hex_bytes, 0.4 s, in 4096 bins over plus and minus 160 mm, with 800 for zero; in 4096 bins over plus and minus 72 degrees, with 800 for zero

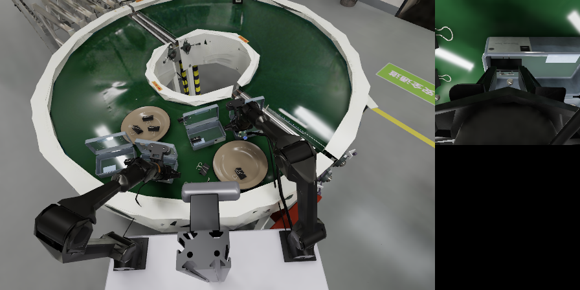R 90 832 612, -6 93 35, -96 5 -28, 29. L -225 829 398, 6 91 41, -98 -1 18, 29. Camera 877, -1 84 54, 100 2 0

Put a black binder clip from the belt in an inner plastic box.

7D68236B97F98007F1AC874A87E5DB7F2809816ADF
